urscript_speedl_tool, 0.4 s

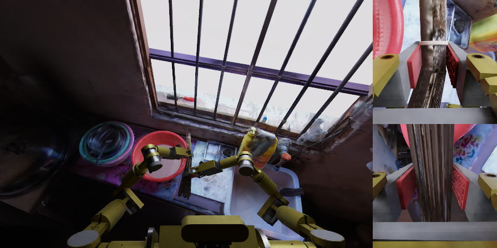R 4 1033 449, -81 59 -1, 58 81 9, 37. L 19 1006 561, 54 77 35, 83 -56 -3, 25. Camera 1396, 0 78 62, 100 0 0

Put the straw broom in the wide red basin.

speedl(in_tool([-0.001, -0.008, 0.000, 0.02, 0.00, 0.00]), a=5) # right
rq_move(86) # right
speedl(in_tool([-0.002, 0.001, 0.002, 0.01, 0.00, -0.01]), a=5) # left
rq_move(255) # left
